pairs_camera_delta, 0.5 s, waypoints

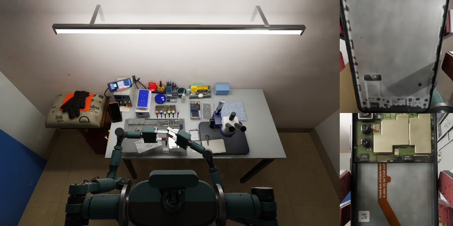R -4 125 1264, -85 -44 28, -1 56 83, 75. L -26 146 1250, 100 2 0, 1 -55 -83, 86. Camera 1267, 1 -55 -83

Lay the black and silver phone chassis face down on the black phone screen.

R: position x=+7 y=+5 z=+18 rotation rx=-0.9 ry=+14.4 rz=-10.8 grip=-42 | L: position x=-70 y=-1 z=+1 rotation rx=+0.0 ry=+0.2 rz=+0.0
